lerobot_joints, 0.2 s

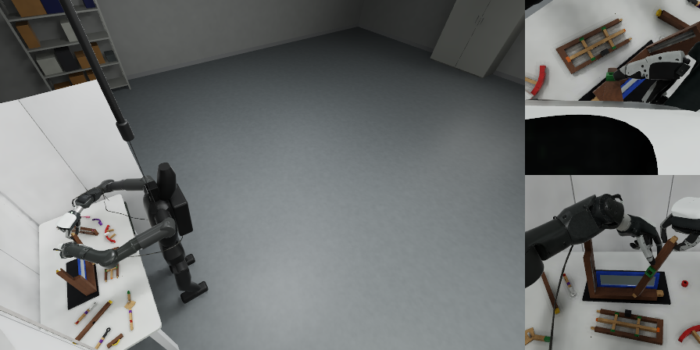R joints -60 -49 41 -10 -20 8 39, 511 -116 282, -1 38 -92, 64 72 28, 24, tips -59 130 173, -54 177 166, -41 122 106, -58 127 97, -85 124 93. L joints -82 17 -66 39 -18 15 -43, 517 -82 220, -51 -34 -79, 77 -60 -23, 31, tips -5 126 186, -6 178 180, 5 124 115, 24 130 113, 45 130 116. Camera -29 1224 1692, -37 -59 -72, -84 53 0
{"right_j1.pos": -60.3, "right_j2.pos": -49.1, "right_j3.pos": 40.5, "right_j4.pos": -10.4, "right_j5.pos": -20.5, "right_j6.pos": 8.2, "right_j7.pos": 39.2, "right_grip.pos": 25, "right_thumb_x.pos": -58.8, "right_thumb_y.pos": 130.2, "right_thumb_z.pos": 172.7, "right_index_x.pos": -53.5, "right_index_y.pos": 177.0, "right_index_z.pos": 166.0, "right_middle_x.pos": -40.7, "right_middle_y.pos": 121.9, "right_middle_z.pos": 105.7, "right_ring_x.pos": -58.5, "right_ring_y.pos": 127.2, "right_ring_z.pos": 97.2, "right_little_x.pos": -85.2, "right_little_y.pos": 123.8, "right_little_z.pos": 92.6, "left_j1.pos": -82.3, "left_j2.pos": 17.0, "left_j3.pos": -65.5, "left_j4.pos": 39.3, "left_j5.pos": -18.2, "left_j6.pos": 15.0, "left_j7.pos": -42.8, "left_grip.pos": 33, "left_thumb_x.pos": -5.5, "left_thumb_y.pos": 126.3, "left_thumb_z.pos": 185.9, "left_index_x.pos": -5.6, "left_index_y.pos": 177.7, "left_index_z.pos": 180.4, "left_middle_x.pos": 4.7, "left_middle_y.pos": 123.7, "left_middle_z.pos": 114.6, "left_ring_x.pos": 23.5, "left_ring_y.pos": 129.6, "left_ring_z.pos": 112.7, "left_little_x.pos": 44.6, "left_little_y.pos": 130.3, "left_little_z.pos": 116.5}

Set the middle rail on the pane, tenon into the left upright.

{"right_j1.pos": -60.4, "right_j2.pos": -49.2, "right_j3.pos": 40.3, "right_j4.pos": -10.4, "right_j5.pos": -20.4, "right_j6.pos": 8.2, "right_j7.pos": 39.1, "right_grip.pos": 0, "right_thumb_x.pos": -58.8, "right_thumb_y.pos": 130.2, "right_thumb_z.pos": 172.7, "right_index_x.pos": -53.5, "right_index_y.pos": 176.9, "right_index_z.pos": 166.0, "right_middle_x.pos": -40.7, "right_middle_y.pos": 121.9, "right_middle_z.pos": 105.7, "right_ring_x.pos": -58.5, "right_ring_y.pos": 127.2, "right_ring_z.pos": 97.2, "right_little_x.pos": -85.2, "right_little_y.pos": 123.8, "right_little_z.pos": 92.6, "left_j1.pos": -85.4, "left_j2.pos": 16.6, "left_j3.pos": -65.2, "left_j4.pos": 46.7, "left_j5.pos": -18.8, "left_j6.pos": 10.8, "left_j7.pos": -46.8, "left_grip.pos": 40, "left_thumb_x.pos": -5.5, "left_thumb_y.pos": 127.0, "left_thumb_z.pos": 185.7, "left_index_x.pos": -5.6, "left_index_y.pos": 177.0, "left_index_z.pos": 180.3, "left_middle_x.pos": 4.7, "left_middle_y.pos": 123.7, "left_middle_z.pos": 114.6, "left_ring_x.pos": 23.5, "left_ring_y.pos": 129.6, "left_ring_z.pos": 112.7, "left_little_x.pos": 44.6, "left_little_y.pos": 130.3, "left_little_z.pos": 116.5}
